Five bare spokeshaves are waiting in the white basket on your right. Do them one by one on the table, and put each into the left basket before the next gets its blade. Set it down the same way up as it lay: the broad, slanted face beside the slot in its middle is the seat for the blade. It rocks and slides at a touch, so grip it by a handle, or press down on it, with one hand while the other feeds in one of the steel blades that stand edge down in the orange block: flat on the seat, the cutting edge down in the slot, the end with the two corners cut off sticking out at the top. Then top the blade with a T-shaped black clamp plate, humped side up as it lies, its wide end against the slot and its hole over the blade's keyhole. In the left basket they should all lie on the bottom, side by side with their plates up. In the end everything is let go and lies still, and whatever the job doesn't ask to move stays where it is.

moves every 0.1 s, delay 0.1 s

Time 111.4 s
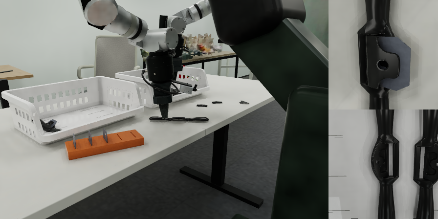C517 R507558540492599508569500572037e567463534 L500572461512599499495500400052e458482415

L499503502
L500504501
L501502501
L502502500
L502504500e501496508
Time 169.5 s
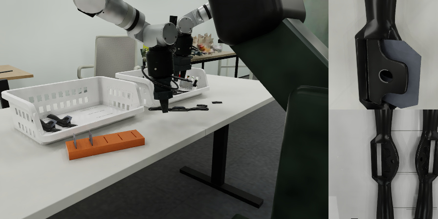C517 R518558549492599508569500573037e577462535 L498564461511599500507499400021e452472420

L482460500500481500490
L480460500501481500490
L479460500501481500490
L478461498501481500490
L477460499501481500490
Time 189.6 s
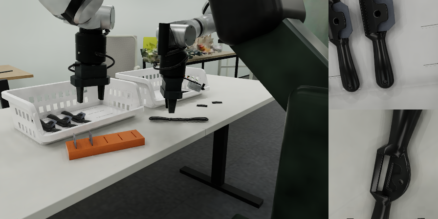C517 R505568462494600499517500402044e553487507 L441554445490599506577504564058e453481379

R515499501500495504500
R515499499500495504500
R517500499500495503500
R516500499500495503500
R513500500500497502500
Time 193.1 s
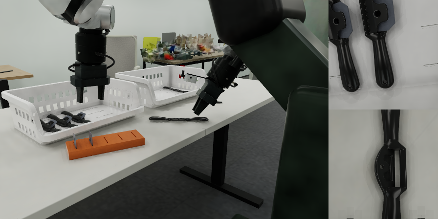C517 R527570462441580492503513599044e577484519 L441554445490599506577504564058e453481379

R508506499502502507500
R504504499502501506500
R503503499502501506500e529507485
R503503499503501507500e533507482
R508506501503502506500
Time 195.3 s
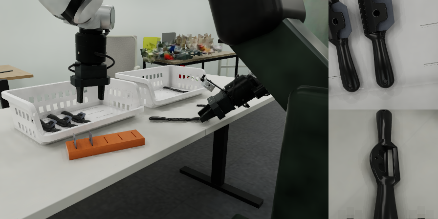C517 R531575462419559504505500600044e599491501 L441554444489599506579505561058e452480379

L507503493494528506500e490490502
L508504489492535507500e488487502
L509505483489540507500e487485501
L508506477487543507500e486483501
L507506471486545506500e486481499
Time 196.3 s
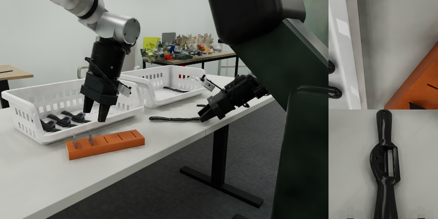C517 R531575462419559504505500600044e600491501 L449560417472596490567512426058e441464377

L502499464487525499500e494486497
L502499473491518499500e495488497
L500499484495510499500e497492498
L500499494498504499500e499497499
hold
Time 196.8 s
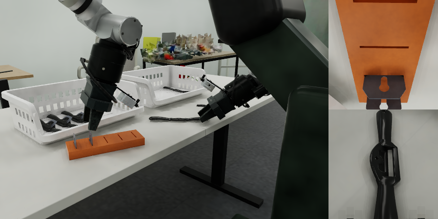C517 R531575462419559504505500600044e600491501 L449559405470594485544500410058e439460376

hold
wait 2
L500511501e502507503
L500531501e508520507
L501536499500501500500e510524508
L503521497e506514505
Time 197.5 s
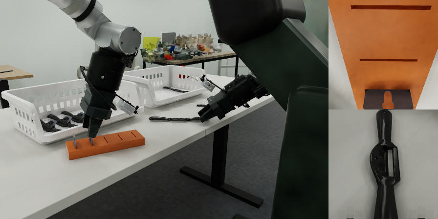C517 R531575462419559504505500600044e600491501 L449566406470594486544500410058e440462377

L502506498
hold
hold
hold
R500500500500500500460 L500500501500500500460
R500500500500500500460 L500500501500500500460
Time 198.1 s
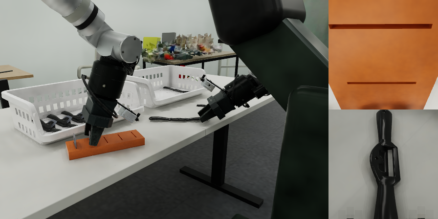C517 R531575462419559504505500600038e600491501 L450570405470594485543500410051e441465378

R500500500500500500469 L500500500500500500460
R500500500500500500476 L500500500500500500460
R500500500500500500476 L500500500500500500460
R500500500500500500476 L500500500500500500460
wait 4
L500498500
L500496500
L500494500
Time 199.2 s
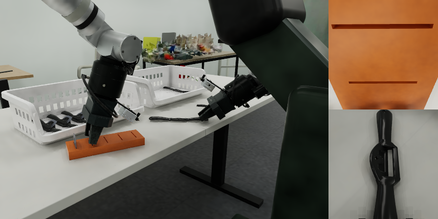C517 R531575462419559504505500600024e600491501 L450569405470594485543500410043e441465378

L500492500
L500490500
L499489500
L505485503503499495490
L510482506506497489490
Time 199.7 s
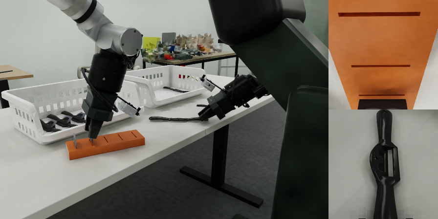C517 R531575462419559504505500600024e600491501 L451565405472595486543499410043e440462377

L519479512507497487490
L527477515507497487490
L524483514505499490490
L513490509503499495490
L510493507502499497490
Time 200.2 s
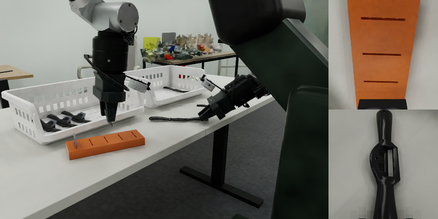C517 R531575462419559504505500600024e600491501 L461556410492600495547499412043e438453373

L512493506502499497490
L512493507503499497490
L511493506502499496490
L511494506502499496490
L510494507502500497490
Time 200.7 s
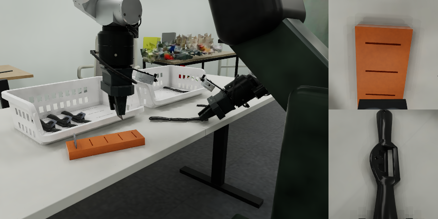C517 R531575462419559504505500600024e600491501 L468553414499600499548499413043e438453373

L511493507502500497490
L512493507502499497490
L512493507503499497490
L512493507503499496490
L512494506502499496490
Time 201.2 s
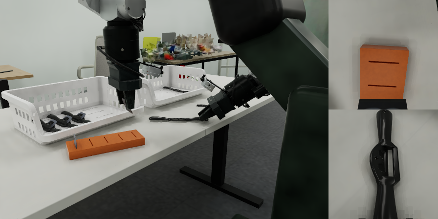C517 R531575462419559504505500600024e600491501 L474549417505600503549500413043e437452373

L512494506502499497490
L512493507502499497490
L512493506502500496490
L510494505502500497490
L508495505502500498490
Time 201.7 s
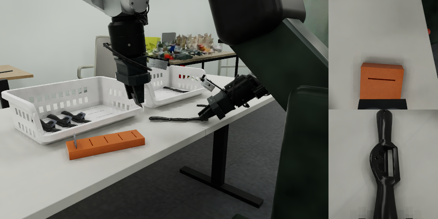C517 R531575462419559504505500600024e600491501 L480546420511599506550500413043e437452373

L508495505502499498490
L508496505501499497490
L508496504
L506497504502500498490
L506497504
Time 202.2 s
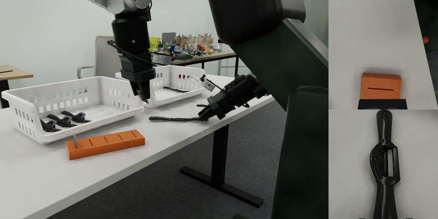C517 R531575462419559504505500600024e600491501 L483545421514599508551499414043e437453374

L504497503
L505497503501500499490
L504497503
L504498502501499499490
L503498502
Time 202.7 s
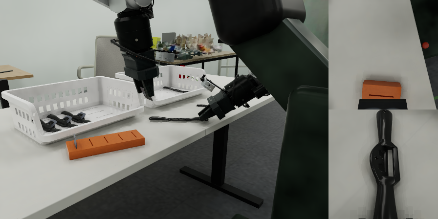C517 R531575462419559504505500600024e600491501 L485543422516598510551500414043e437453374

L504498502501500498490
L504498503
L503498502
L503497502
L503497503501500499490
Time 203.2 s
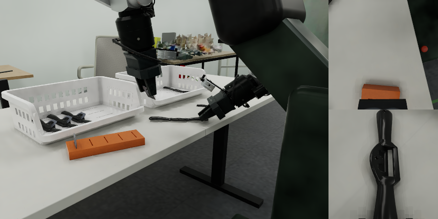C517 R531575462419559504505500600024e600491501 L487543423518598510552500414043e437453374

L503498503
L503498503501499499490
L503498502
L502499501
L501499501
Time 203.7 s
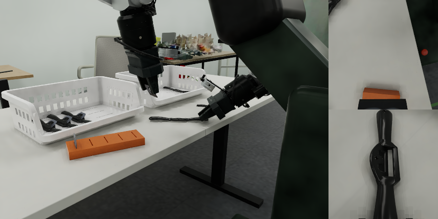C517 R531575462419559504505500600024e600491501 L489542424519597512552500415043e438454374

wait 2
L502502504501499499490e501503500
L506510514504495498490e505514501
L511520527507489498490e511529502
L518528537510484496490e520543502
L525532543512479494490e530551500
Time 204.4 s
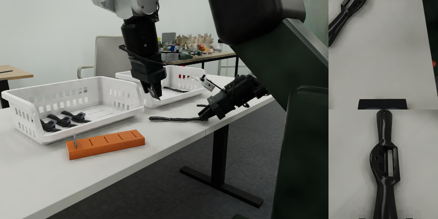C517 R531575462419559504505500600024e600491501 L491547432519596522562505421043e442462375

L529533544512475493490e540556497
L532532543511472491490e550555495
L531530538510470490490e558551493
L528528530507469491490e562543492
L525525521505471491490e562533492
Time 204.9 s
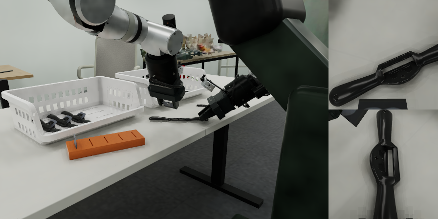C517 R531575462419559504505500600024e600491501 L504562454513586549592509461043e463486373

L522521514504476492490e555523493
L516517506501481494490e544515495
L510510502500488496490e528508497
L504504501500495499490e512503499
hold
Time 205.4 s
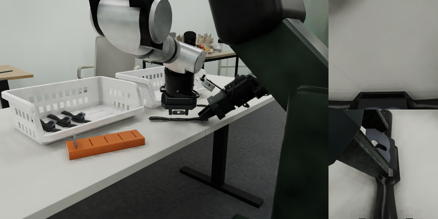C517 R531575462419559504505500600024e600491501 L511570460503583556600500494043e484496371

hold
hold
hold
L500502498
L500503497
L501504497
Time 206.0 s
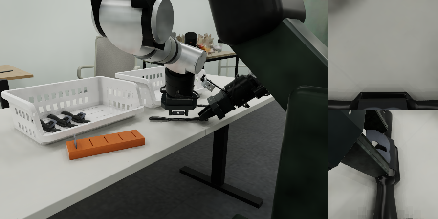C517 R531575462419559504505500600024e600491501 L511571460503583556600500494043e485496370

L500504497
L500504497
L500504497
L500503497
L500502497
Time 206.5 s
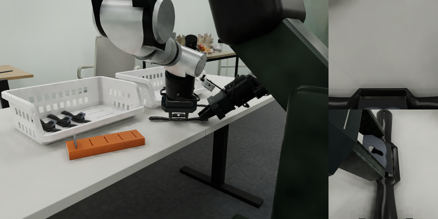C517 R531575462419559504505500600024e600491501 L511573459503583556600500494043e485496370

L500503497
L500503497
L500502498
L500502498
L500502498
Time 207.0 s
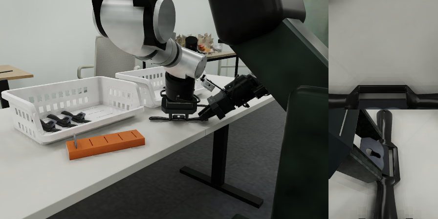C517 R531575462419559504505500600024e600491501 L511574458503583556600500494043e485496370

L500502498
L500502498
L500502498
L500502498
L500502498
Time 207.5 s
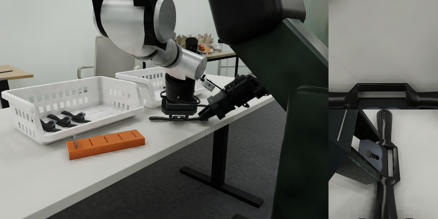C517 R531575462419559504505500600024e600491501 L511574457503583556600500494043e486496369

L499502497
L499503497
L499503497
L500500500
L500500500500500500490
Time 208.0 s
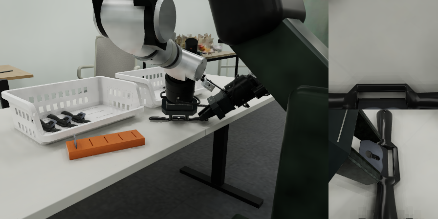C517 R531575462419559504505500600024e600491501 L512574458503583556600500494043e486496369

hold
hold
L500501500
L500502502
L500501502
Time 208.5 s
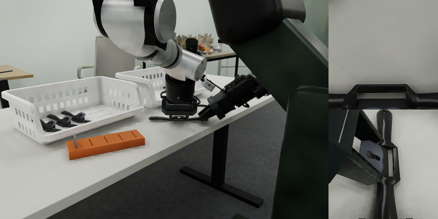C517 R531575462419559504505500600024e600491501 L512575458503583556600500494043e486496369

hold
hold
hold
R500500500500500500516 L500500500500500500514
R500499500500500500516 L500500500500500500510
R500499500500500500514 L500500500500500500508
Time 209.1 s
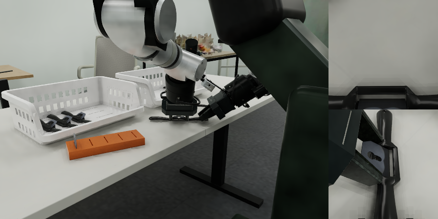C517 R531575462419559504505500600031e600491501 L512575458503583556600500494048e486496370

R500499500 L500500501
R501489500 L500489496
R502479500 L499478492
R508474507 L495472488
R514473514 L490471485
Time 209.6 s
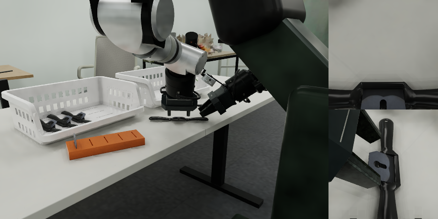C517 R532569461419559503504500600039e602489504 L511569456503583556600500495052e483494367

R518473517e522477518 L477468482494504501500
R518473516e522475516 L466466480488508501500
R518473516 L458463484487510503500
R517473516 L457463484488510504500
R511484510 L473477492494506503500
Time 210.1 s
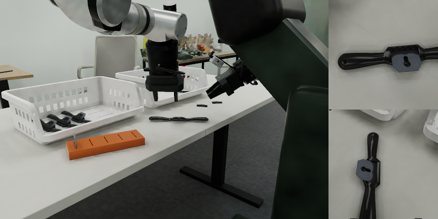C517 R540554470419559504505500600039e611478512 L497551445508592538598499482052e466485365

R505495504 L488492500499502502500
hold
hold
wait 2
R498501501500501501500e500501500
R495501506498504501500e499502499
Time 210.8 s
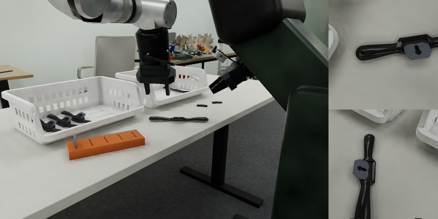C517 R541553471419559504505500600039e613475514 L494549445508592537598500480052e460482366

R491502512496509500500e499503498
R486503519493514501500e498505497
R482503523491519502500e498507495
R481504530490523502500e497508494
R480504534487527503500e497509493
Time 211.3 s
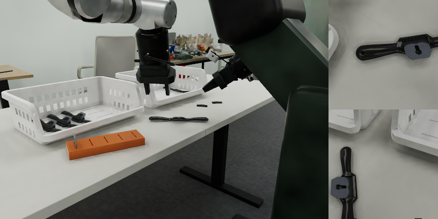C517 R535554481421559519532514594039e612477512 L494549445507592537598500480052e460482366

R480504539485531504500e497509492
R482503542484534506500e497510491
R485503544482537508500e496510490
R489504546481539509500e496510490
R494504547480542510500e496510489
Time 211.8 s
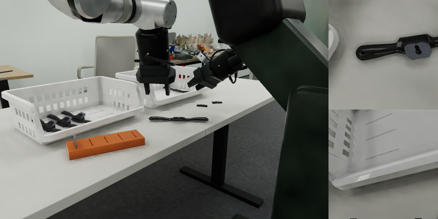C517 R527556500433560544573541555039e610482508 L494549445507592537598500480052e460482366

R499504546479544512500e497510488
R504505543478546513500e497510487
R510506540478547514500e497510487
R515507536479548515500e497510487
R519508530480550515500e497509486
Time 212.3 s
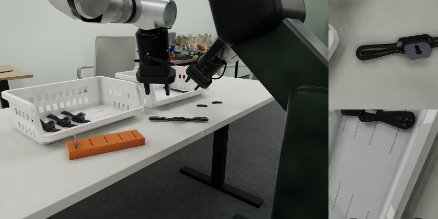C517 R529559522464570561570564468039e608486503 L494549445507592537598500480052e460482366

R522508524480550516500e497509486
R523509518480550517500e498508486
R526509513481550515500e498507486
R525508507482549514500e498507486
R523507502483548514500e498506486
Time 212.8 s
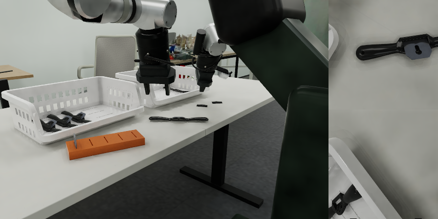C517 R542563532497587549484548414039e607491495 L494549445507592537598500480052e460482366

R522507498484546513500e499505486
R520506495485544512500e499505487
R518504492485542511500e500504487
R515502491486538509500e499504488
R513501490487535508500e499503489
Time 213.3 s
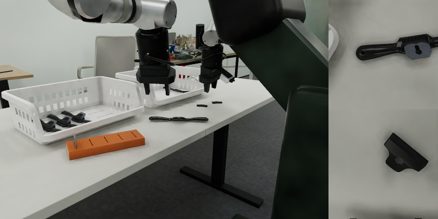C517 R551565531506597524422519440039e607493490 L494549445507592537598500480052e460482366

R510501490489532507500e500503490
R509500491490527506500e500502491
R506499492491522505500e500502492
R505499494493518504500e499502494
R503499495495513503500e499501496
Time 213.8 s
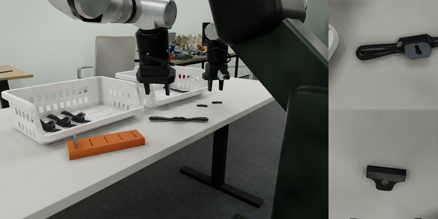C517 R556565526501600504401502483039e607494486 L494549445507592537598500480052e460482366

R502500497497508501500e500501498
R501500499498503500500e499501499
hold
hold
hold
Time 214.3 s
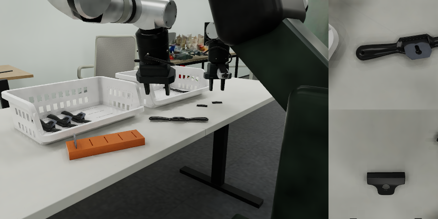C517 R557565526500600500400500492039e607494485 L494549445507592537598500480052e460482366

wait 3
R499512500e497502498
R499533500e492504497
R500537498e491504497
R501520497e496502498
R500505499
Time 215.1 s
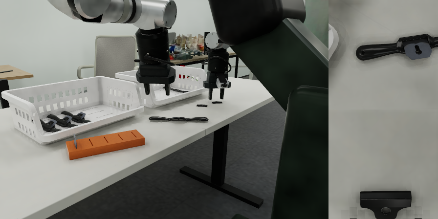C517 R557575525500600499400500493039e604495484 L494549445507592537598500480052e460482366

hold
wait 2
R500502501
R500504501
R500503500
Re495503493
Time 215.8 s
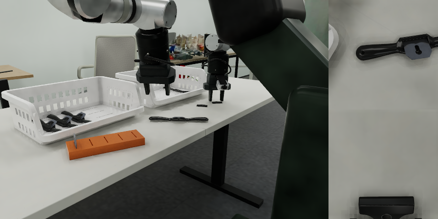C517 R557577525500600499400500492039e603496484 L494549445507592537598500480052e460482366

R499501500e495503492
hold
R500501500
hold
R500501501
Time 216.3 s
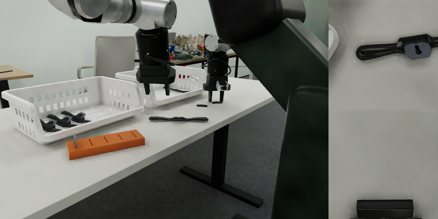C517 R557577525500600499400500492039e602496482 L494549445507592537598500480052e460482366

R500502501
hold
R500500500
hold
R500499500
R500498500
hold
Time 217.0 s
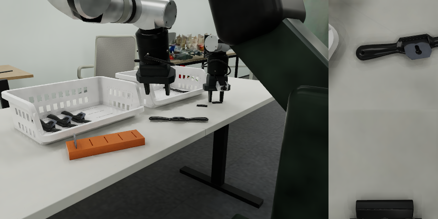C517 R556577525500600499400500492039e602496482 L494549445507592537598500480052e460482366

R501499500500500500495
R502500500500501500495
R502500500500501500492
R501499500500500500492
R500499500500500500492
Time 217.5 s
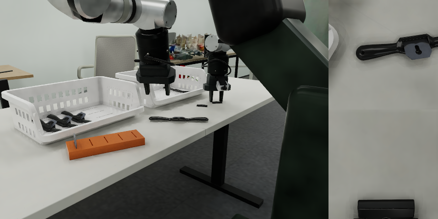C517 R557577525500600499400500492031e602496482 L494549445507592537598500480052e460482366

R500500500500500500492
R500500500500500500492
R500500500500500500492
R500500500500500500492
R500500500500500500495
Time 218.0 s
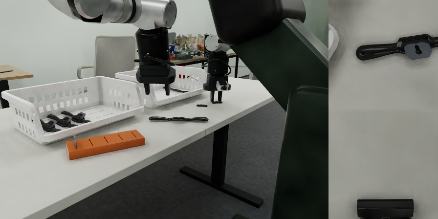C517 R557577525500600499400500492022e602496482 L494549445507592537598500480052e460482366

R500487500500500500495
R500475500500500500506
R497469497500493503500
R494469491499486506500
R497482493500490504500
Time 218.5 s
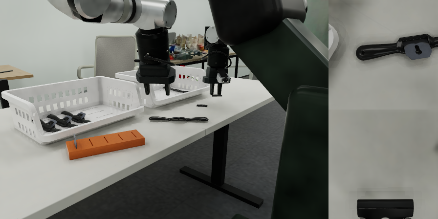C517 R555567524497600498401497485022e605495482 L494549445507592537598500480052e460482366

R501494499
hold
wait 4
R499500499e500500500
R496501497499497501500e499500501
R492502494498493502500e497501502
